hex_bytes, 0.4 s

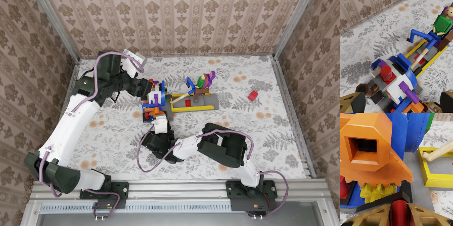R -62 885 449, -3 31 95, 100 -7 6, 13. L -122 632 500, 51 62 59, 77 -3 -63, 68. Camera 948, -3 87 49, 100 3 0

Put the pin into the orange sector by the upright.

8027B07FA7FF7FD802DE8800800800800800800445
